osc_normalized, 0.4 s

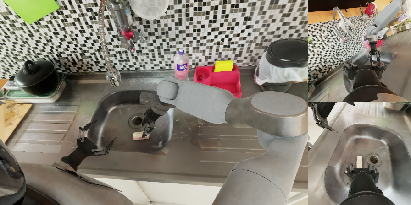R 403 123 -44, -22 45 -86, 90 43 0, 61. L 302 208 93, 97 -20 -12, -24 -86 -45, 102. Camera 60 -189 704, 53 34 -78, 39 -91 -13

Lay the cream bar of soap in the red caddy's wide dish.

[-0.003, 0.001, -0.009, 0.000, 0.000, 0.000, -0.17, 0.000, 0.000, 0.000, 0.000, 0.000, 0.000, -1.00]
